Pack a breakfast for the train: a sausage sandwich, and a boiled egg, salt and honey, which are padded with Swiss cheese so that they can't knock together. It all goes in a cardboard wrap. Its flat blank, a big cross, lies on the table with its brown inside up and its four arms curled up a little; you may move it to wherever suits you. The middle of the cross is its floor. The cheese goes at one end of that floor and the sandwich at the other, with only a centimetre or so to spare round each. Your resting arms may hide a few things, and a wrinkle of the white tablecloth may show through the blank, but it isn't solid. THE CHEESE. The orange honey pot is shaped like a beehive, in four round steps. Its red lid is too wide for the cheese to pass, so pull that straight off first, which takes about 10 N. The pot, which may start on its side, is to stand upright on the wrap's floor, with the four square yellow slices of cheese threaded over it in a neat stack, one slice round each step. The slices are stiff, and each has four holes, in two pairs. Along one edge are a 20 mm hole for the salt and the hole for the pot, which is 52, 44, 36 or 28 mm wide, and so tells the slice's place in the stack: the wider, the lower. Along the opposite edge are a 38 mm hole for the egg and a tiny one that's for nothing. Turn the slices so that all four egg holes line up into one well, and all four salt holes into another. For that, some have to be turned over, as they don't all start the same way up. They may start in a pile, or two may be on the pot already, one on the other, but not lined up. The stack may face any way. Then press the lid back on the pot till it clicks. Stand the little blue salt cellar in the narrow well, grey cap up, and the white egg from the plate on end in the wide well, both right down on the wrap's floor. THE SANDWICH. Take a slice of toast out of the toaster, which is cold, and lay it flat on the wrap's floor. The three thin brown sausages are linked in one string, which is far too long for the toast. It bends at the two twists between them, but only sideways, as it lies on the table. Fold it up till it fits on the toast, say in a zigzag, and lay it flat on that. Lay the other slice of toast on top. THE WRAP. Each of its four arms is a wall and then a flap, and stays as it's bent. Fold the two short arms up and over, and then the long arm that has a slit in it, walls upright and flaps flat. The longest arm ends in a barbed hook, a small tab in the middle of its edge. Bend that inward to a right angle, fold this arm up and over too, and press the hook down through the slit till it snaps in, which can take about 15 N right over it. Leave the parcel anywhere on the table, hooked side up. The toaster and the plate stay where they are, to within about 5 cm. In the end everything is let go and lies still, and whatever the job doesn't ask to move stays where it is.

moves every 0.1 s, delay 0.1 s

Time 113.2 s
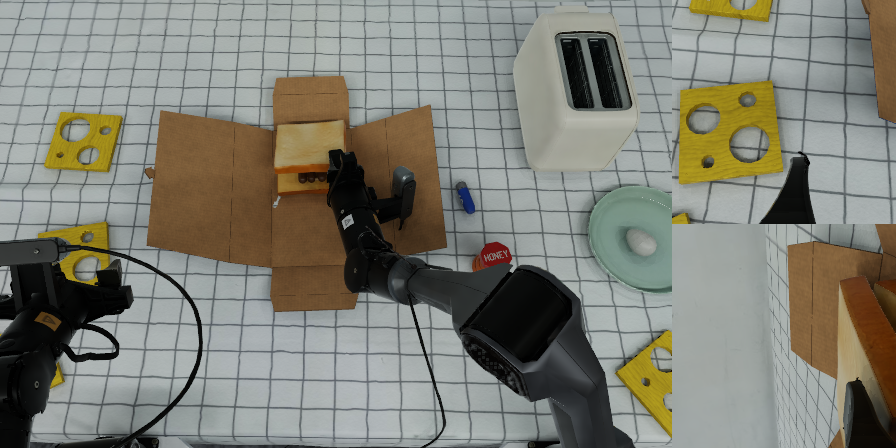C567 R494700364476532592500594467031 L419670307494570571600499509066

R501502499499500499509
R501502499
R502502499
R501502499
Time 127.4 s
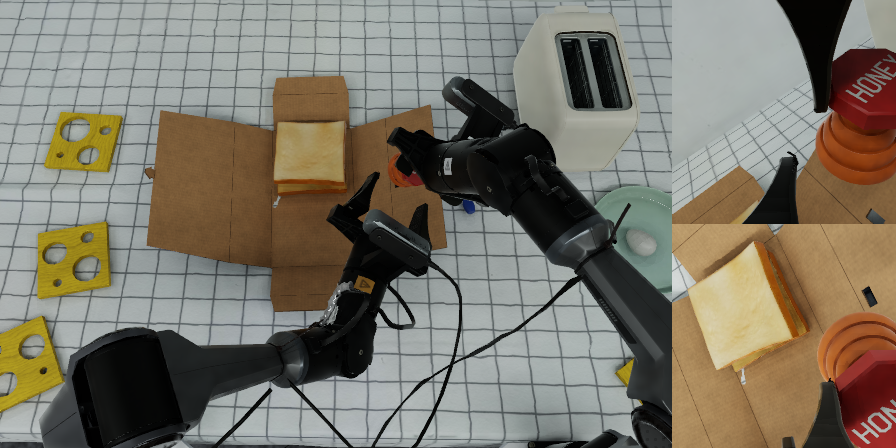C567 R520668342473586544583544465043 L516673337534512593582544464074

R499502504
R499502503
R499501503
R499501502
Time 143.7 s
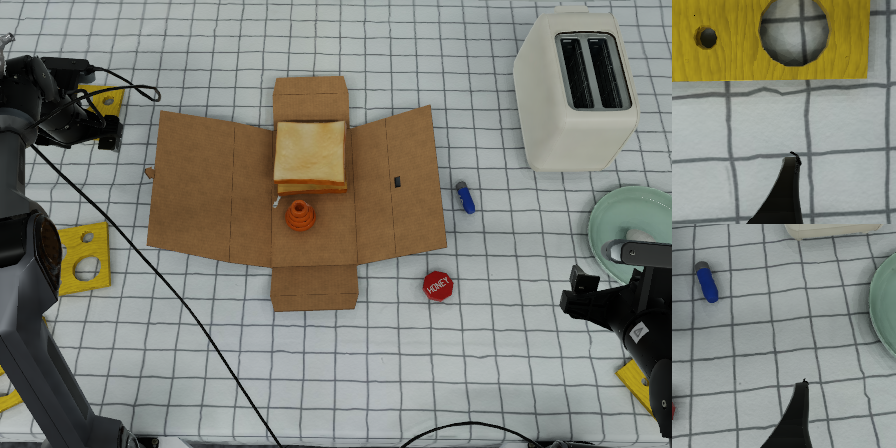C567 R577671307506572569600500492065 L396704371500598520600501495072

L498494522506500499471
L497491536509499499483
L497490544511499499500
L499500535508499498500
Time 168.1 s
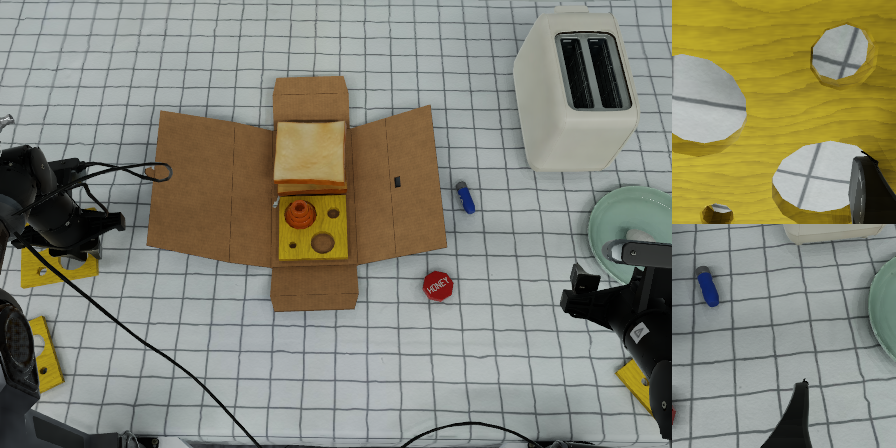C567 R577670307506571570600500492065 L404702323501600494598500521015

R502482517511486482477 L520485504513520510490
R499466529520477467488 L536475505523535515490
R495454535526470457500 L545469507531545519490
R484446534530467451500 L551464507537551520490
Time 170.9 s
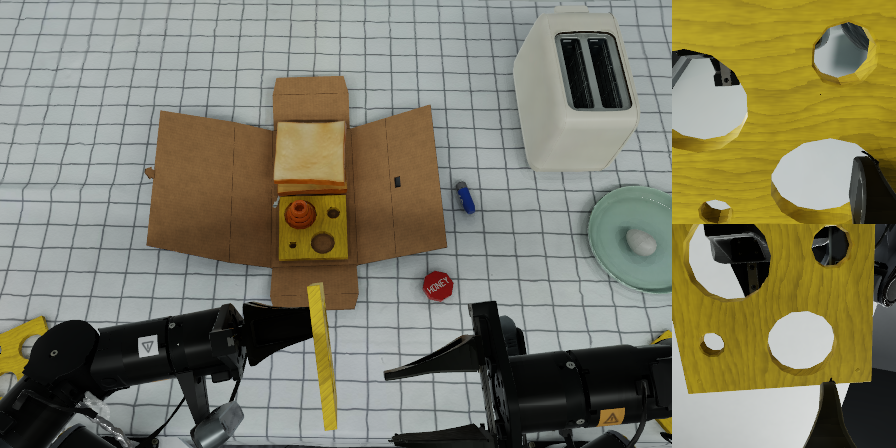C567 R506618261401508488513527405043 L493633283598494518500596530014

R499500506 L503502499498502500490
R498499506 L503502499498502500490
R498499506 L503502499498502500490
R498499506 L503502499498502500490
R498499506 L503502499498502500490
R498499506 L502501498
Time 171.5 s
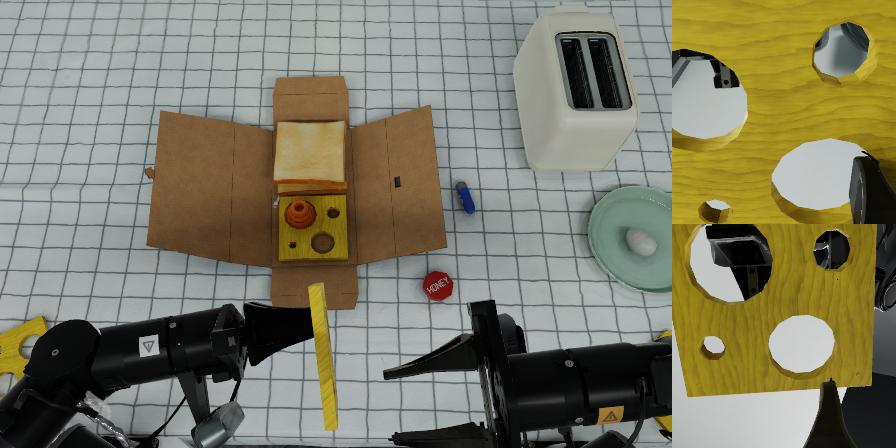C567 R506618262401509488514527405043 L493634283598495518500596529014

R499499505 L501501498
R499499504 L501500498
R500500503
R500500503
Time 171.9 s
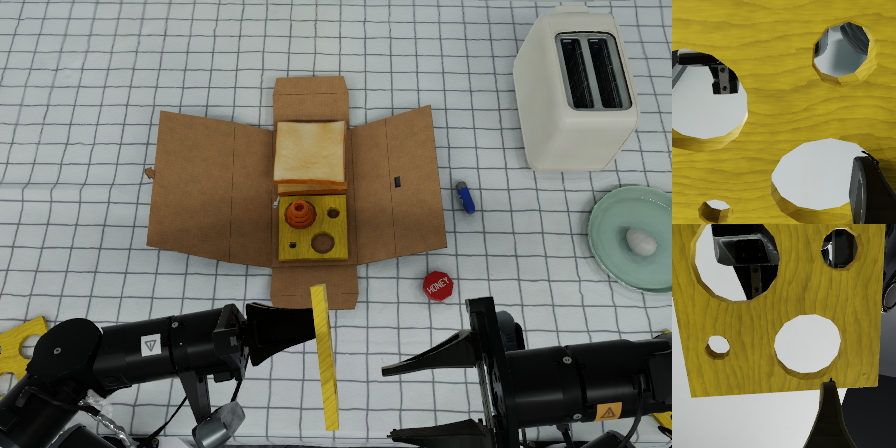C567 R505618262401509488514527405043 L493634283598495517500596529014

R500500503
R500500503
R500500503
R500500503
R500500502
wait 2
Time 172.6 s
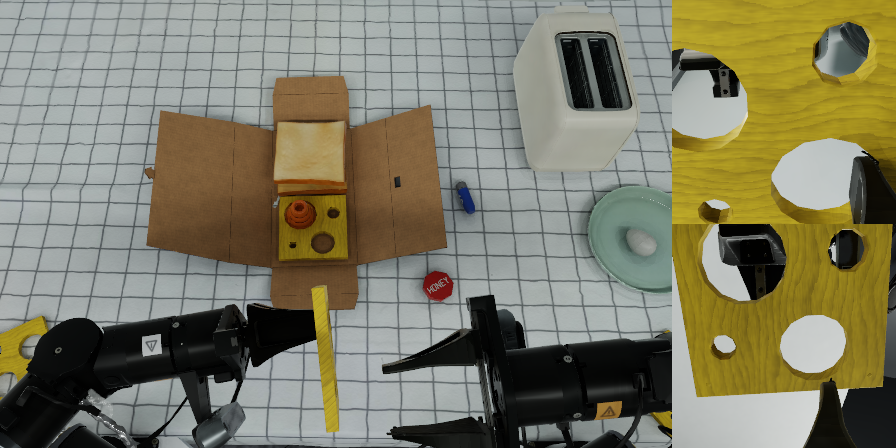C567 R505618263401509489513528405043 L493634283598495517500596528014

hold
R500500500
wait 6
R490504498501499501500
R490504499
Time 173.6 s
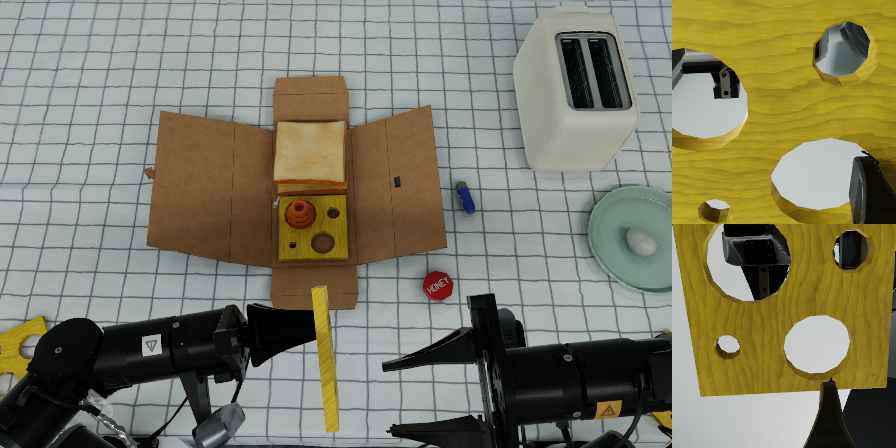C567 R505618263401509490513528405043 L493634283598495517500596528014

R492504501
R496503503
R498502501
R499502500
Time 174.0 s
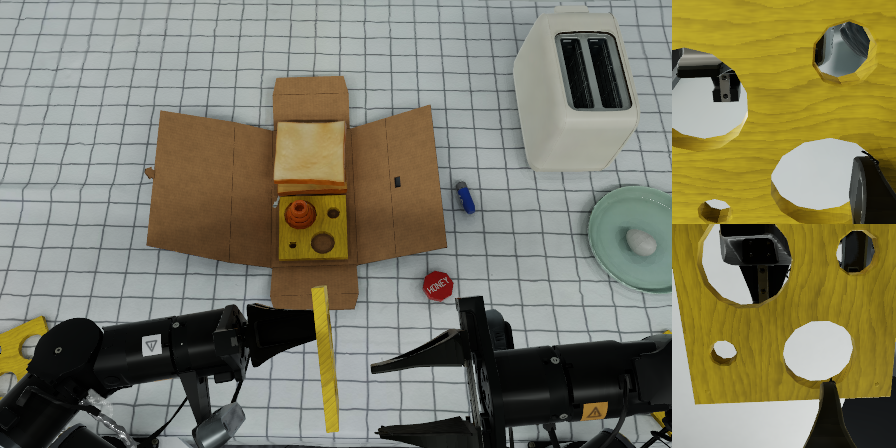C567 R503619263401508490512529405043 L493634283598495517500596528014

R499502500
R499502500
R499502500
R499502501
R499502501
R499502501
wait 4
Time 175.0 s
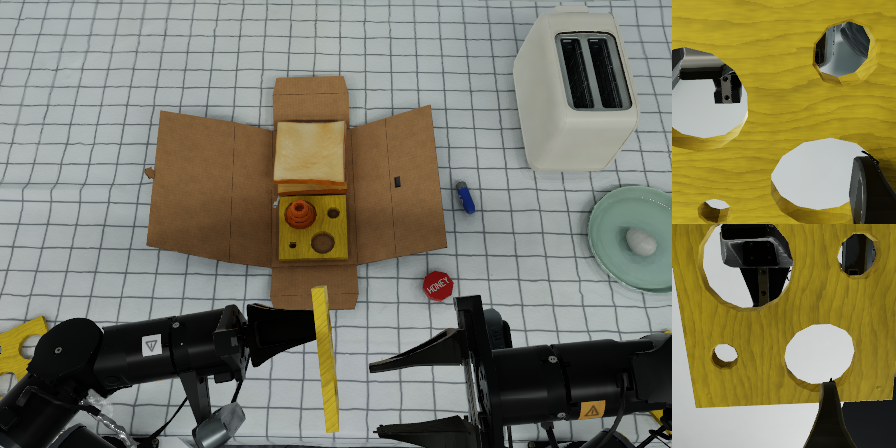C567 R503619263401508489512529405043 L493634283598495517500596528014

hold
R488504498501499500500
R488504498
R492503501
R498501503
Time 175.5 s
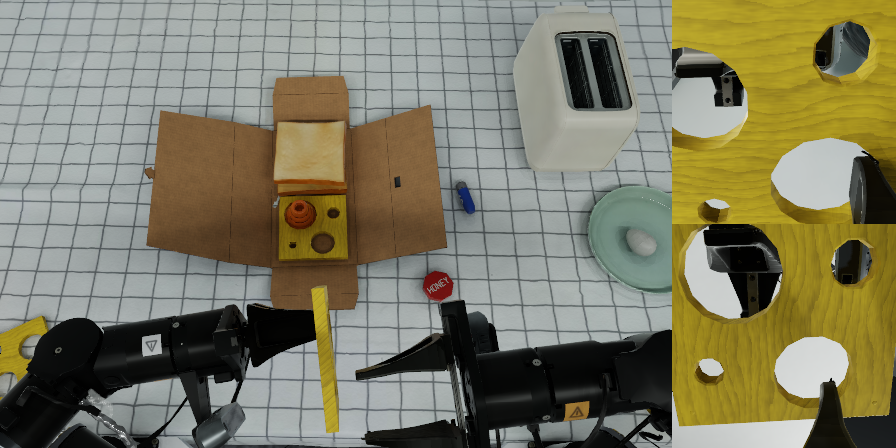C567 R500620262401508488514529405043 L493634283598495517500596528014

hold
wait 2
R488501500501501501500
R488501500
R492501501
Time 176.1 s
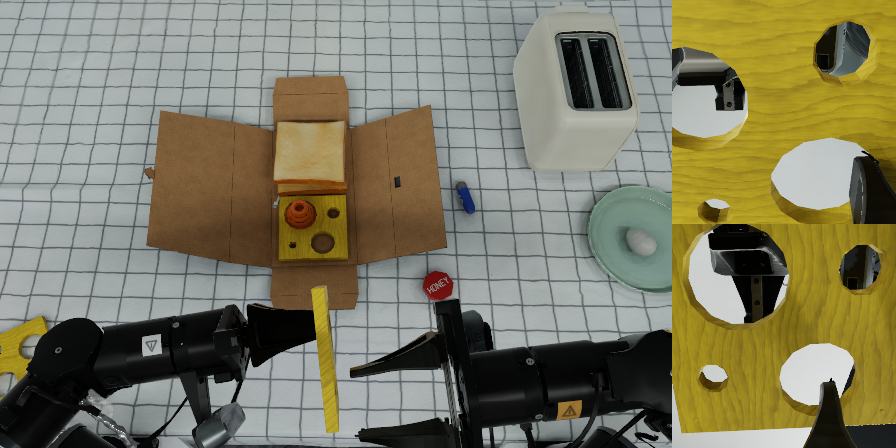C567 R498621262401508488514530406043 L493634283598495517500596528014

R498500502
hold
hold
hold
hold
R500500500
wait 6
R500500500500500500460
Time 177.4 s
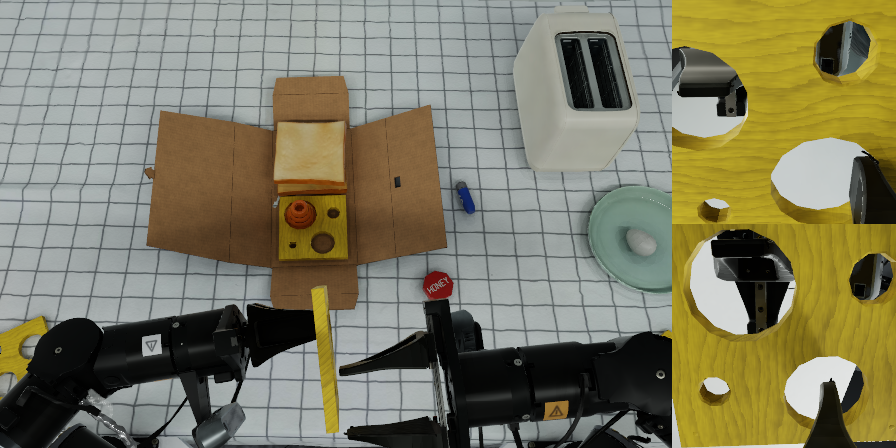C567 R497621263401508489513531406043 L493634283598495517500596528014

R500499500500500500460
R500499500500500500472
R500500500500500500492
hold
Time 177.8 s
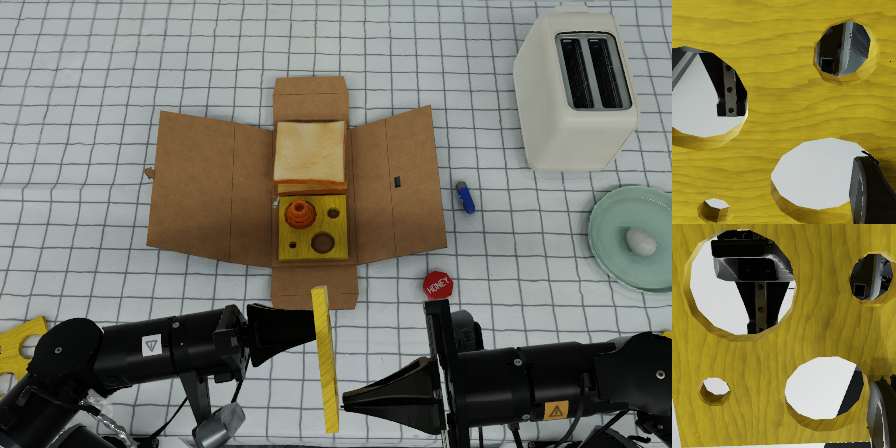C567 R497621263401508489513531406000 L493634283598495517500596528014

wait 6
R502502500499500501540 L496503501499499504490
R503504501498500503540 L493507501497497507490
R504505501498499504531 L491509501496496510490
R506505499498499505511 L490511503497495512490
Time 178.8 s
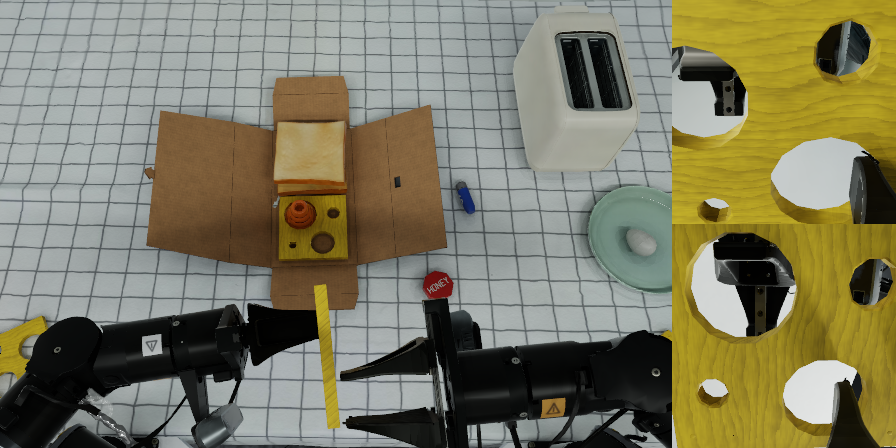C567 R497623264401507490512529405035 L493636283599499517497597524014

R505502497499498503500 L491506503499496509490
R503499496 L494503503501497505490
R502497495 L496500503502497502490
R502497495 L497498502502498501490
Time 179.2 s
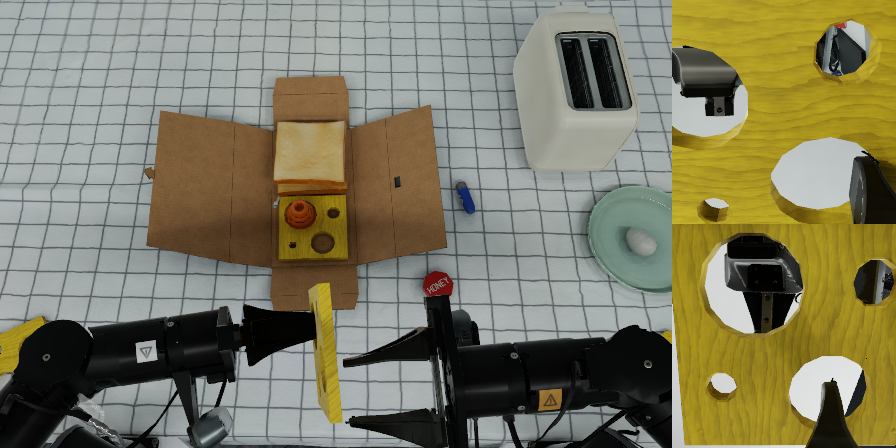C567 R498625265401505490511528404041 L491638283598508519488597520014

R502496496 L497498502502498501490
R502497496 L497498502502498501490
R502497495 L497498502503498501490
R502497495 L497498502503498501490
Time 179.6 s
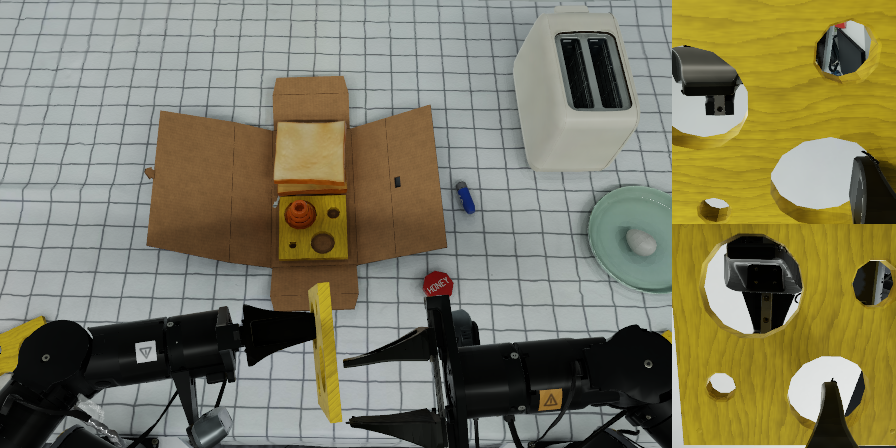C567 R498625265401505490511528405041 L491638283598508519488597519014

R502497495 L497498502503498501490
R502497495 L497498502503498501490
R502496495 L497498502503498501490
R501497496 L497498502503498501490
R501497496 L498499502
R501497497 L499500502
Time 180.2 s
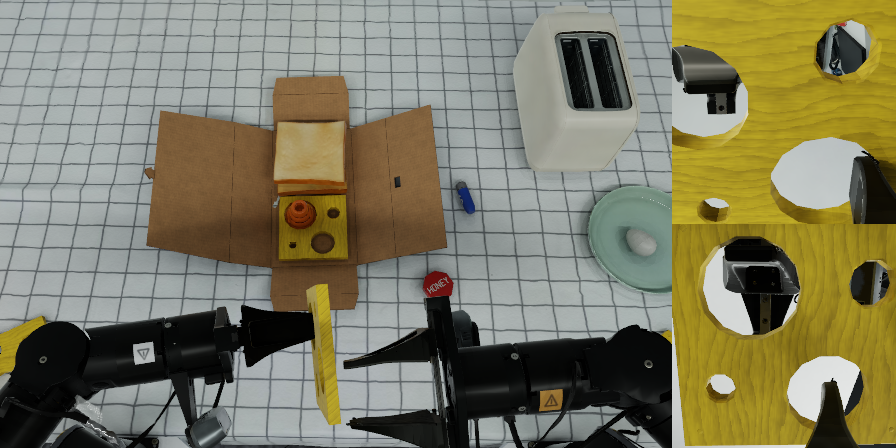C567 R498625265401505490511528405041 L491638283598508519488597521014

R501497497
R501497496
R497497494
R493496493499499502500
R489496494
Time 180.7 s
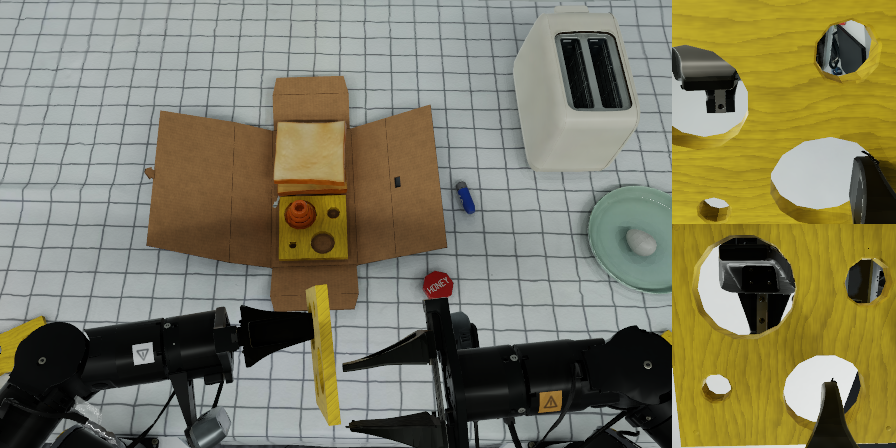C567 R497625263401505488512528405041 L491638283598508520487597521014

R488497498
R492497500
R495498502
R497498502
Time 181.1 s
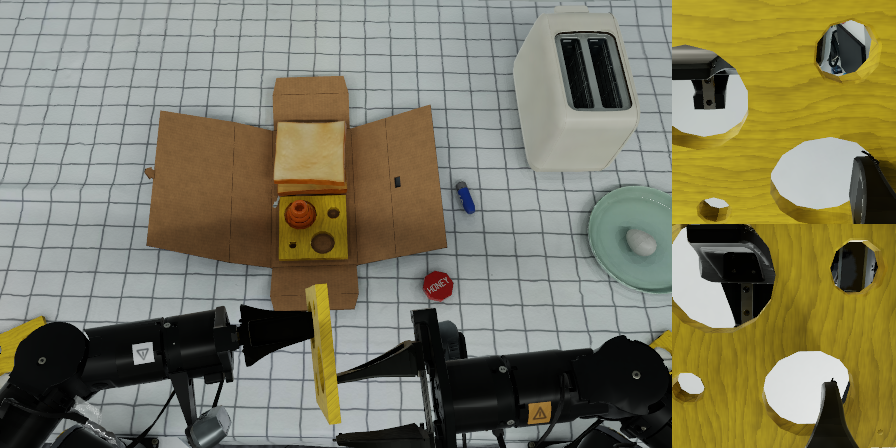C567 R495624262401503488512528405041 L491638283598508520487597522014

R498498501
R498498501
R499498501
R499498501
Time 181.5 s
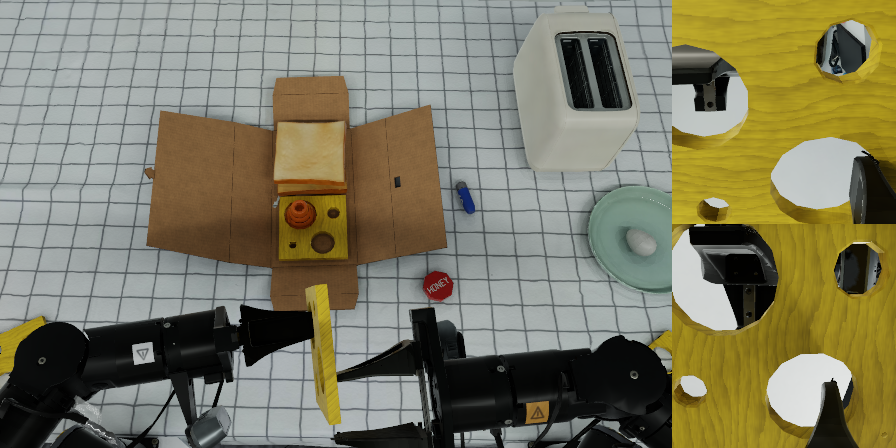C567 R495624262401503488512528405041 L491638283598508520487597522014

R499498501
R499498501
R499498501
R499498501
R499498501
R499498501
R499498501500501500460
R499498500500500500460
R500499500500500500473
R500499499501500500478
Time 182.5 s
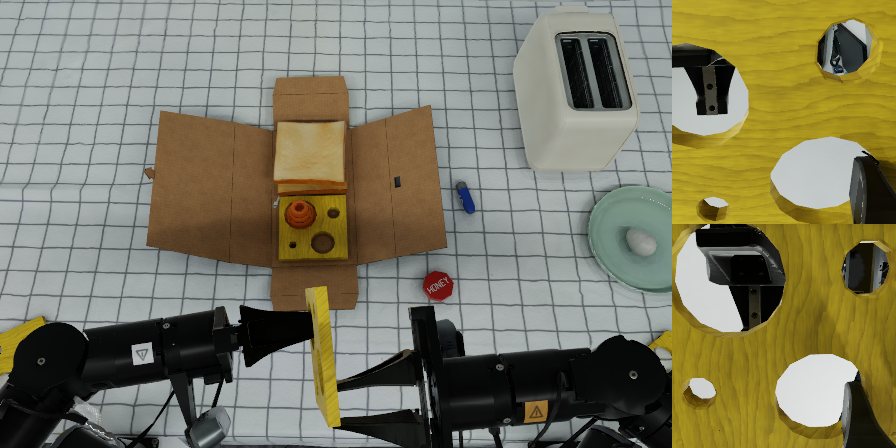C567 R494623262401502489511527404022 L491638283598508520487597523014

R500499499501500500479
R500499499501500500479
hold
hold
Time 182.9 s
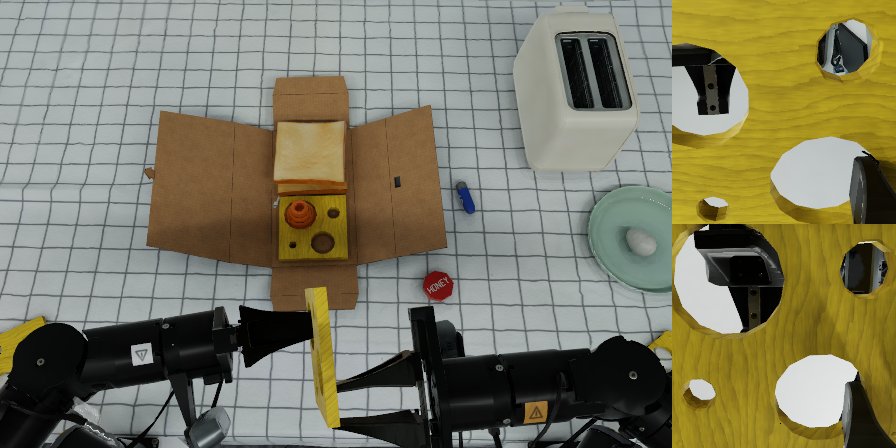C567 R494623262401502489511527404022 L491637283598508520487596523014

hold
hold
L500500500499500500520
L500500500499500500520
L500500500500500500516
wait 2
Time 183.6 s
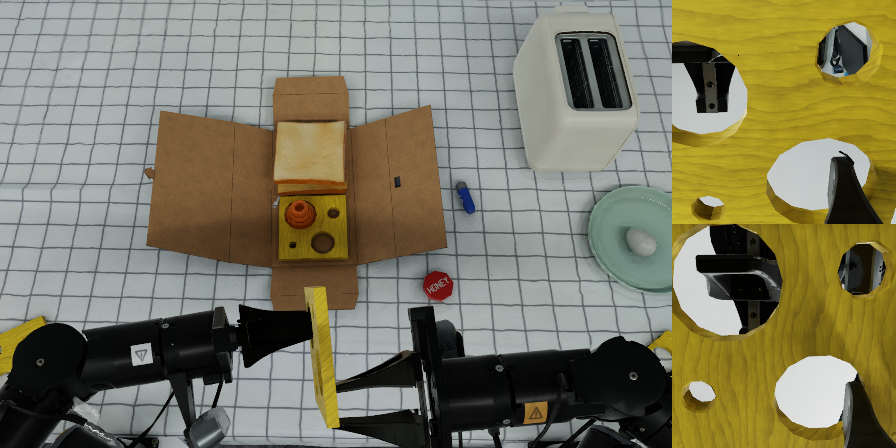C567 R494623262401502489511527404021 L491637283598508520488597522033

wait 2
L488499498
L475498496
R500503503495501500490 L470488512498491494500
R500506506490503500490 L472479526494483488500
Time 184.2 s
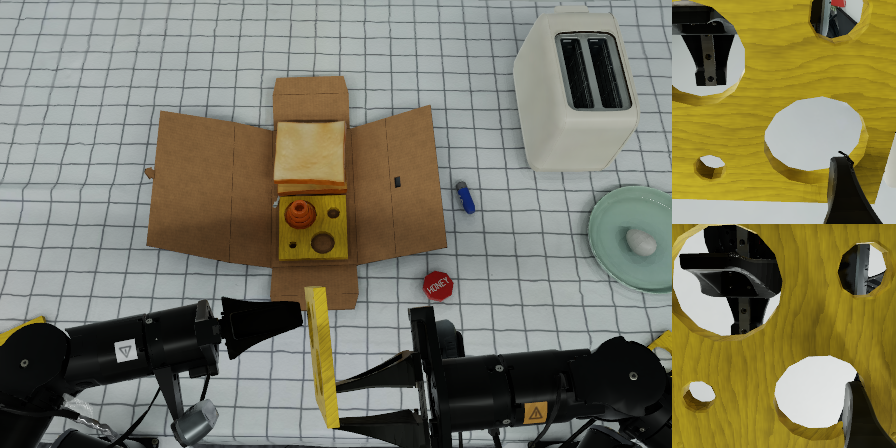C567 R494623262401503489511528405021 L485636285597507525487597523033

R500515515473509499490 L467470547490472480500
R499524524457516499490 L459465563488464473500
R499532533444521499490 L445468567485459469500
R499536537438524499490 L434475566482458468500
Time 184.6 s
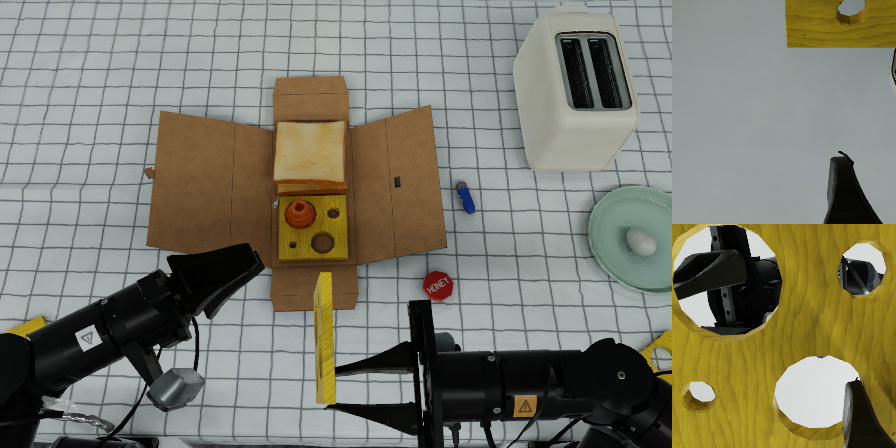C567 R493629267400503499501500400021 L475626299585491552502599514033

R501536537436525501490 L423487559479459466500
R501537538435526502490 L417497552477459464500
R501539538435528504490 L414512540475460462500
R501540538435529505490 L413526531472461460500
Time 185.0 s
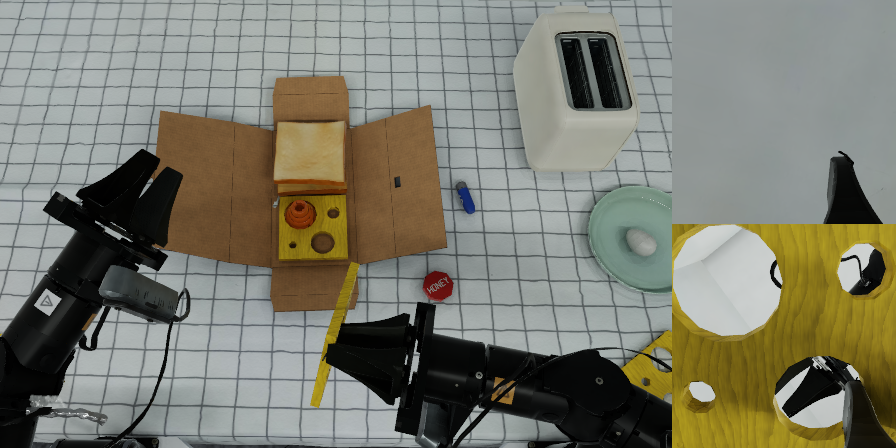C567 R494639279403509524475439425021 L450622319545483588534594500033

R501543538436532505490 L417543517469462458500
R501544537437534505490 L422556506467463456500
R501542536440537507490 L436570490464465454500
R501539536442539508490 L451579479462469452500
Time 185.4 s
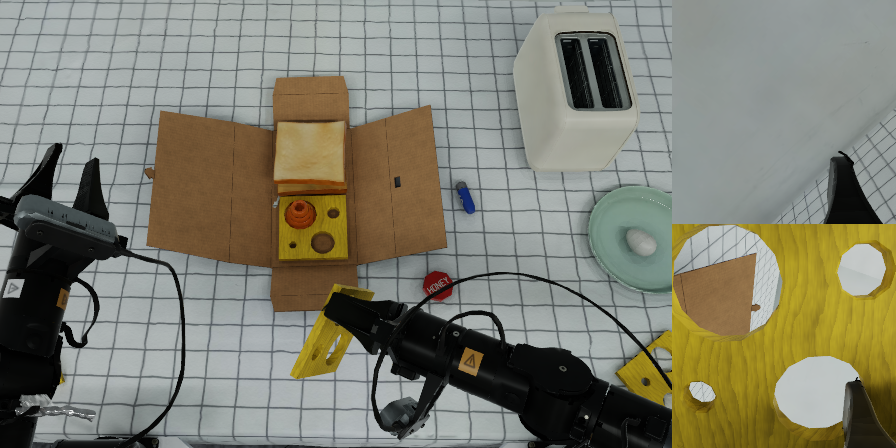C567 R494653292416530545462408491021 L423636326498508600573568496033

R501536535445543510490 L478584466461475451500
R501536534447545510490 L498583458461479451500
R501537533450548511490 L512565459467484459500
R501537531453550510490 L517547464474488467500
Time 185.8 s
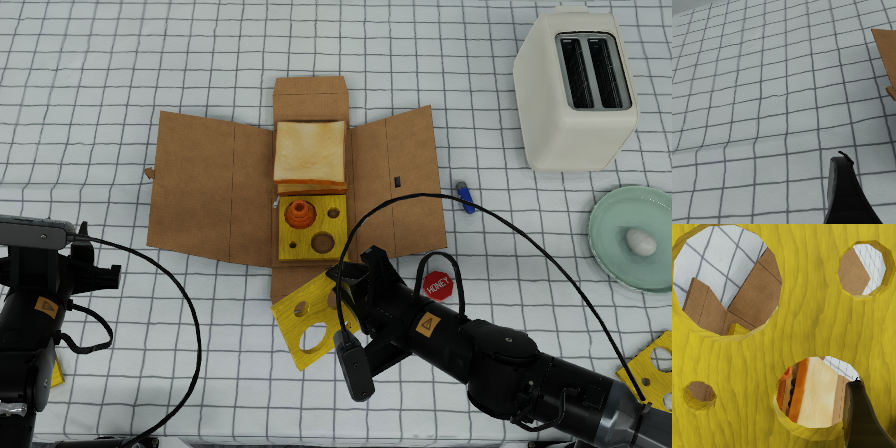C567 R494666304437554556482420558021 L415663315486555582598521502033

R502536531456554511490 L514523479486493480500
R503535532458556510490 L508508491495497490500
R504535531460558511490 L503499499500499496500
R504535531463558511490 L500496502
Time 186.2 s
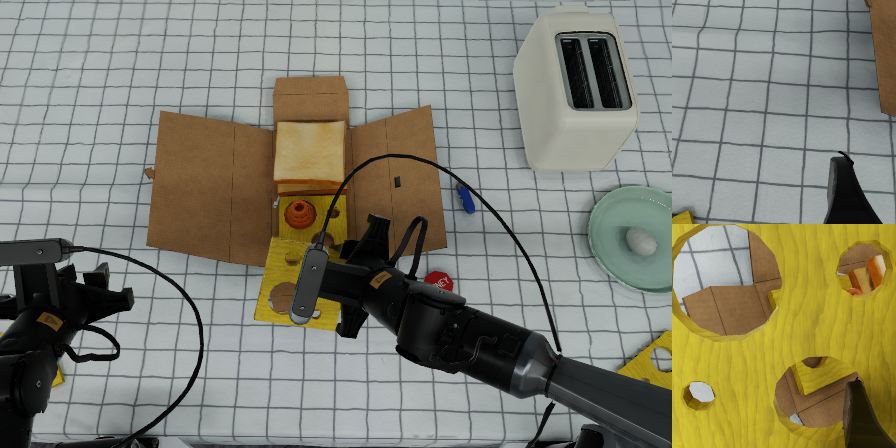C567 R494677314465577554533456584021 L419671307494571570600501509033

R504535529465559511490 L500496502
R503534529467560510490 L500496502
R502533528468560509490 L500497502
R502533527469560509490 L500496502
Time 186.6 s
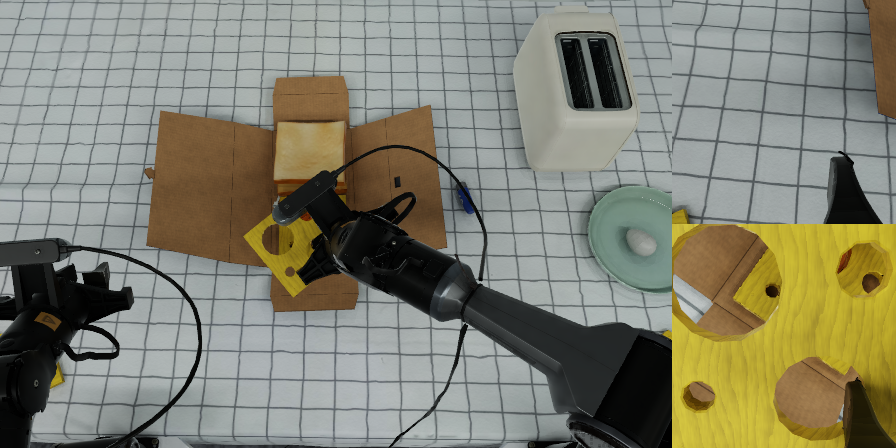C567 R495688325487592537583490555021 L419671307494571570600499509033

R502532520476547506490 L500496502
R502530513482535503490 L500497502
R502520506490519501490 L500497502
R501509502495510501490 L500497502
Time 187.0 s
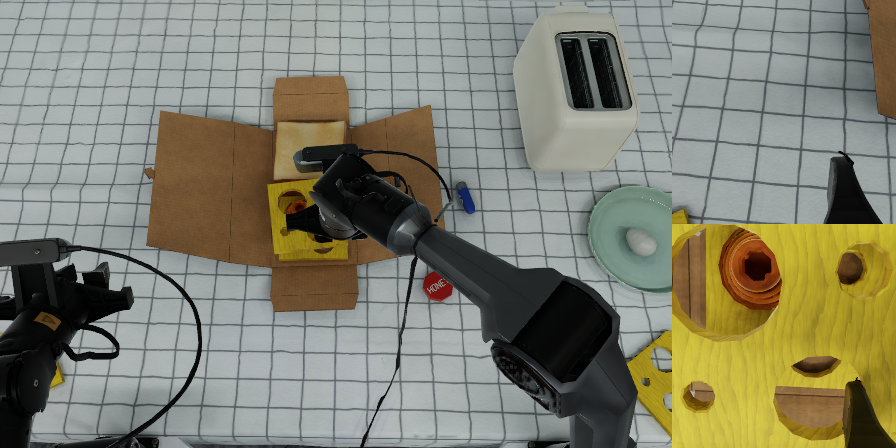C567 R495700332497599515600502507021 L419671307494571570600499509033

R501502500498504501490 L500497502
R500499501499503502490 L500497502
L500497502
L500497502
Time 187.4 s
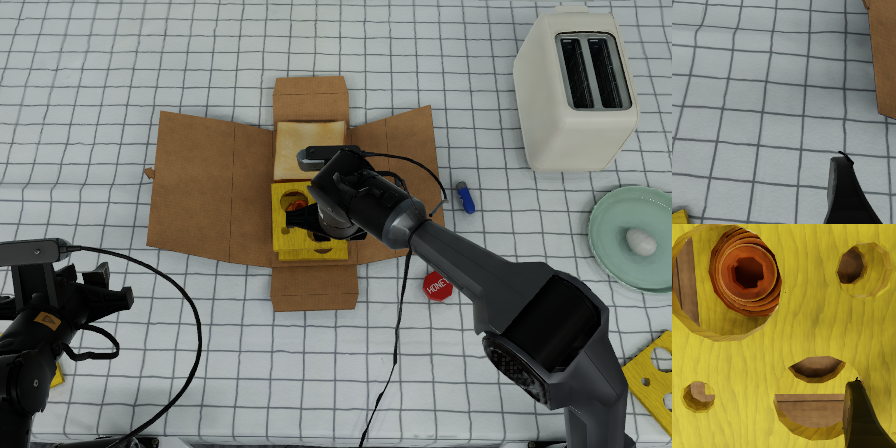C567 R495701332497599514600502505021 L419671307494571570600499509033

L500498502
L500498501
hold
hold
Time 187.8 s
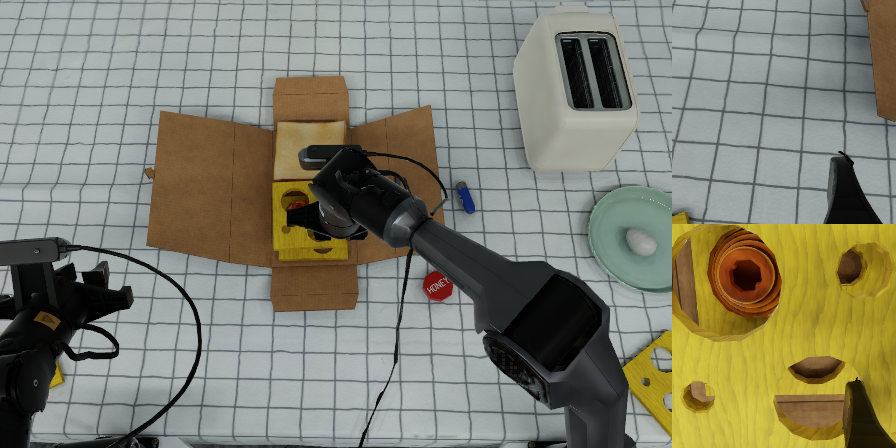C567 R495701332497599514600503504021 L419671307494571571600499509033

hold
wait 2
R501506500499500498490
R502513501498501497490
R502522501498501497490
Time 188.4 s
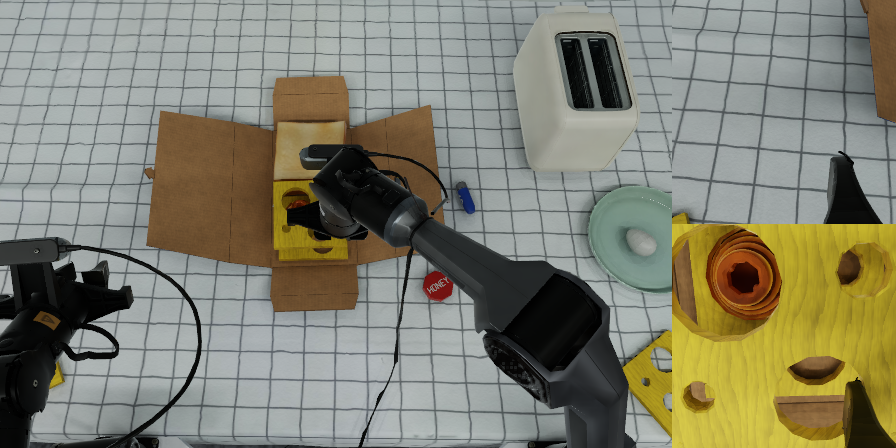C567 R495701332497599513600503503021 L419670307494570571600499509033

R502527501
R502524501
R501520502
R500516502
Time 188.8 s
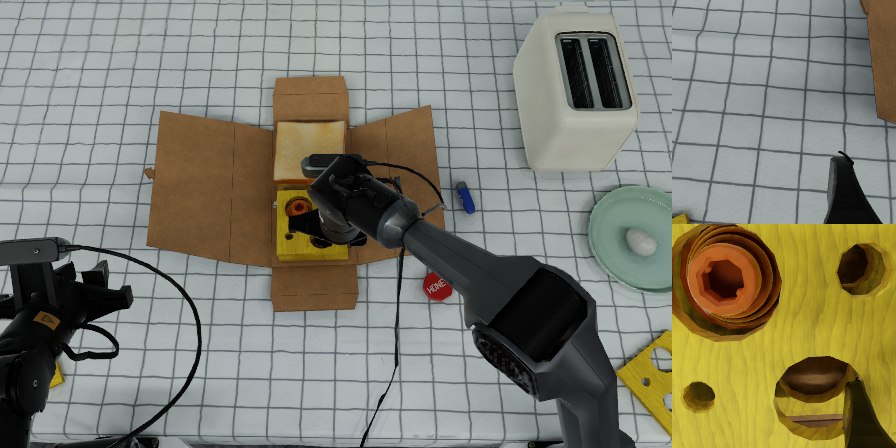C567 R496708332499599511600501501021 L419670307494570571600499509033

R500514502
R501510502
R501507502
R502505501
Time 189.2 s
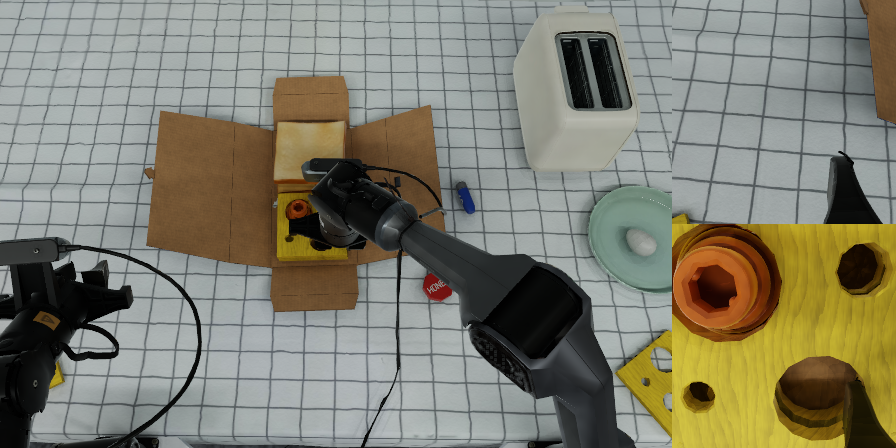C567 R496711332498599511600502501021 L419670307494570571600499509033

R501504501
R501504501
R501504501
R501504501
R501504501
R502503501
R501503501
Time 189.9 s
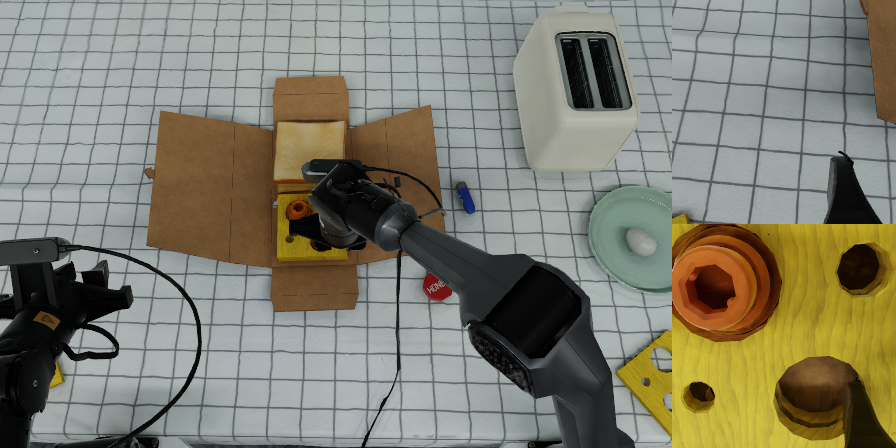C567 R496712332499599511600501501021 L419670307494570571600499509033

hold
hold
hold
hold
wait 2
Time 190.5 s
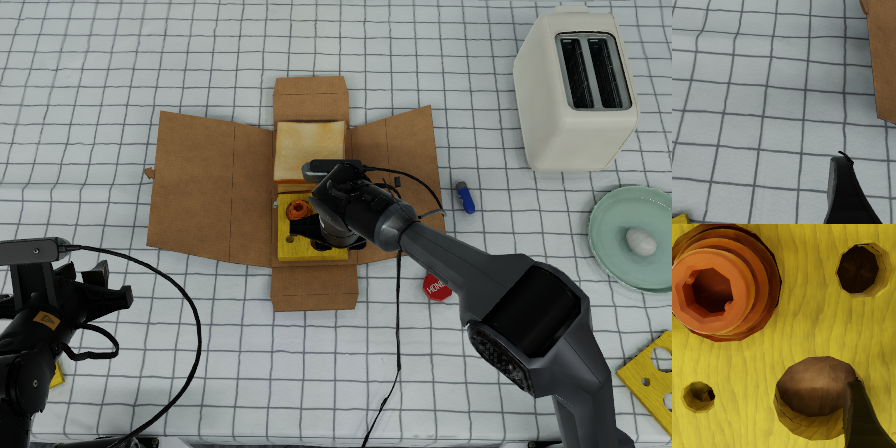C567 R496712332499599512600501501021 L419670307494570571600499509033

hold
R501501500500500500522
R501501500500500500522
R501501500500500500517
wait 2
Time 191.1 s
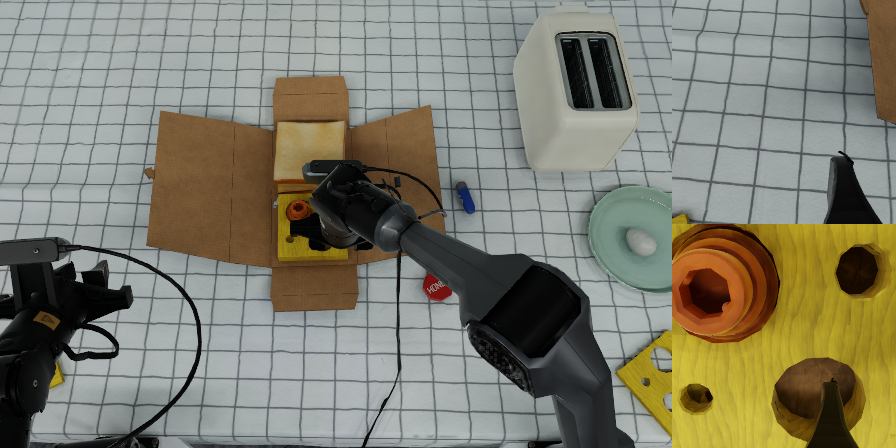C567 R496712332499599512600501502041 L419670307494570571600499509033

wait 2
R500486499 L491509496496496501500
R501473499 L482518493492493501500
R516464494499498500500 L466533485484487501500
R532460489500495500500 L456548479475483500500
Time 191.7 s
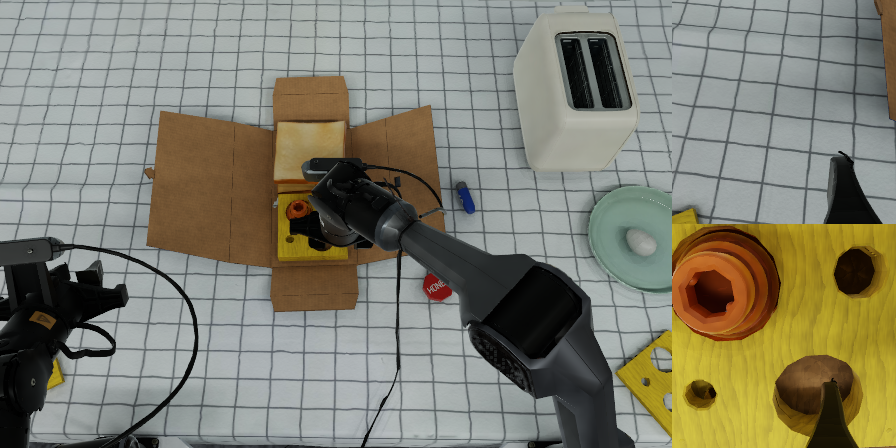C567 R496709332499599512600501502041 L415671307490571569599500514033

R554462482501493502500 L451559473467481494500
R569466476501492503500 L449563470464480489500
R576468473505493504500 L452559470465482485500
R576467475509493506500 L456552473469484483500
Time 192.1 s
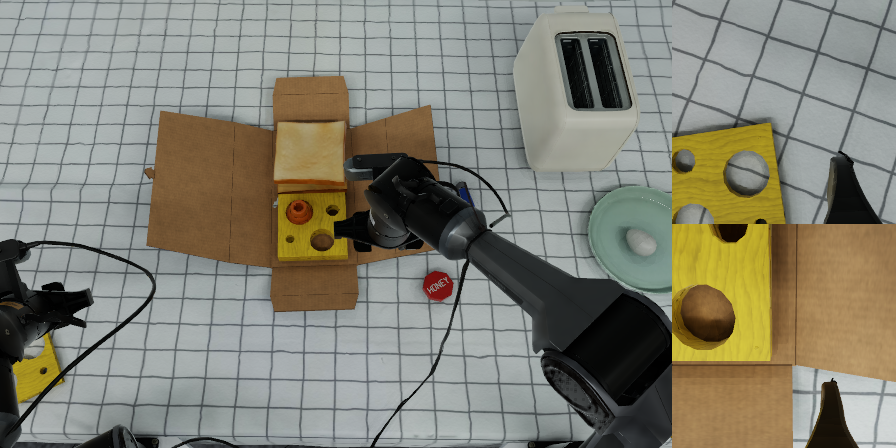C567 R515697326498599513600501508041 L398688300482590539593504536033

R575467476514496507500 L471543481479489486500
R574467477517498508500 L485537487487494490500
R574467477522502507500 L495524492493498494500
R574466477526505505500 L499514495497500497500
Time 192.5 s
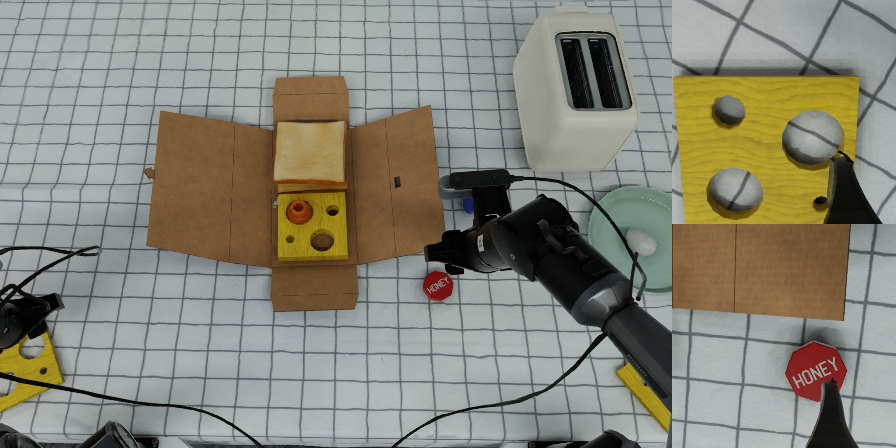C567 R545685317490595530599506511041 L388702295491599515588501547033

R573466478530510501500 L503508495498500498500
R573466479532513498500 L504507496498500498500
R561470483528514495500 L505506496497500497500
R550474486523513493500 L505506495497500497500
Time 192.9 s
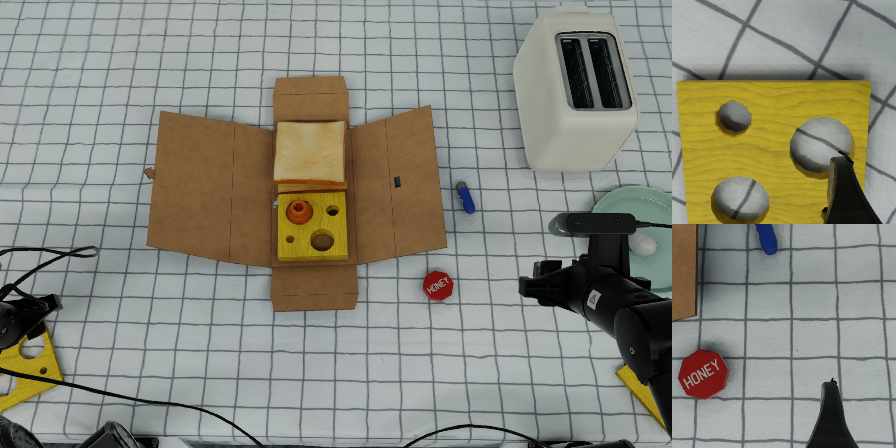C567 R568676310497582557600504501041 L387703295491599515588501547033

R527483493515508496500 L505506495497500498500
R512490498508503498500 L505506495498500498500
R501495501504500500500 L504506495498500497500
R498496502 L504506495497500498500
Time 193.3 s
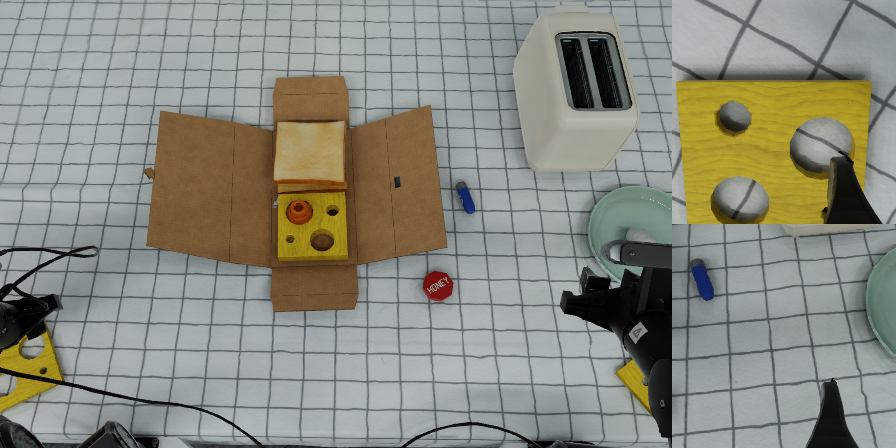C567 R577672307506572569600499492041 L387703295491599515588501547033

R498496501 L505506495497500498500
R498496501 L505506496498500497500
R498496501 L504506495498500498500
R498496502 L504506495497500498500
R498496502 L505506495497500498500
R499497501 L505506495497500498500
R499497501 L504506495497500498500
R499497501 L504506495497500498500
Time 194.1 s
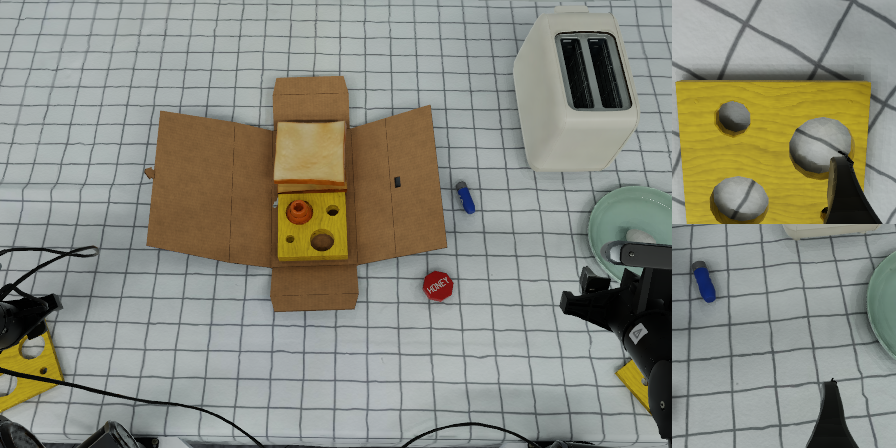C567 R577671307506572569600499492041 L387703295491598515588501548033

R498497501 L504506495497500498500
R499497501 L504506495497500498500
R499497501 L506508493496500497500
R499497501 L508511490495500495500
R499497501 L508511491495500496500
